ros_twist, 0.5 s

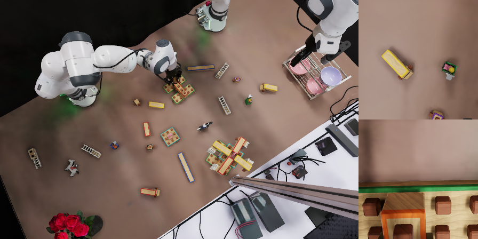R 243 30 49, 27 2 -96, -9 100 0, 32. L 611 487 464, 6 -2 -100, 8 -100 2, 88. Camera 724 -233 1329, -19 12 -97, 53 85 0

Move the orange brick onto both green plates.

right_twist: {linear: {x: 0.000, y: 0.000, z: -0.012}, angular: {x: 0.00, y: 0.00, z: 0.00}}
right_gripper: {position: 0.000}
left_twist: {linear: {x: 0.000, y: 0.000, z: 0.000}, angular: {x: 0.00, y: 0.00, z: 0.00}}
left_gripper: {position: 0.088}
